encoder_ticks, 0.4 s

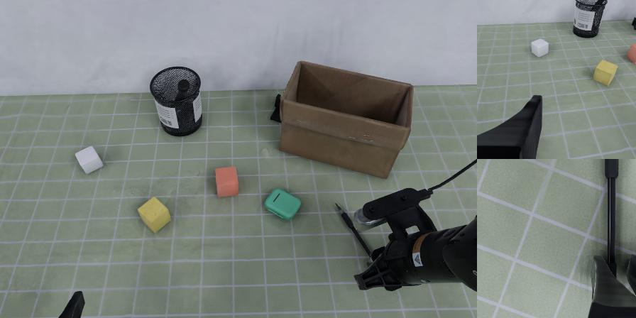R joints 28 90 -30 -8 11 15, 256 -168 14, 32 13 -94, 37 -93 0, 21. L joints -10 1 2 0 19 -1, 175 269 135, 92 -14 -36, -15 -99 0, 100. Camera 25 33 573, 61 1 -79, -1 -100 -2
2367,3072,1702,1952,2173,2215,21,1939,2059,2070,2052,2270,2033,100

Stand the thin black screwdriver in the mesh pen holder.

2371,3074,1705,1943,2170,2223,7,1939,2059,2070,2052,2270,2033,100
